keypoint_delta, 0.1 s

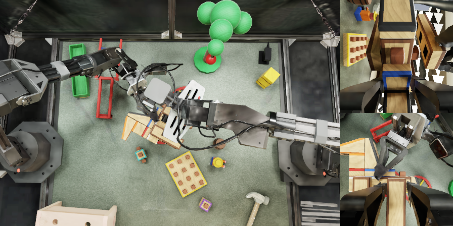R -6 650 104, -42 89 20, 46 2 89, 31. L -47 699 84, 57 9 -82, 13 -99 -2, 31. Camera 861, 0 99 15, 100 0 0

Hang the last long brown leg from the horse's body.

R502502499513499529484498474 L501499502496530500504469499
